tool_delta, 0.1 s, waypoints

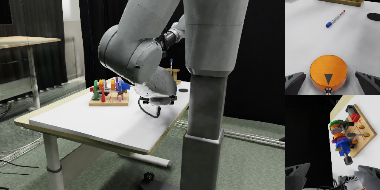R 50 183 1210, -68 37 -63, 26 93 27, 65. L 66 374 992, 3 50 86, 100 1 -4, 67. Camera 389, 0 32 95, 100 0 0

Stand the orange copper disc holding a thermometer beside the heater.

R500501500500500500501 L501498509500500500501
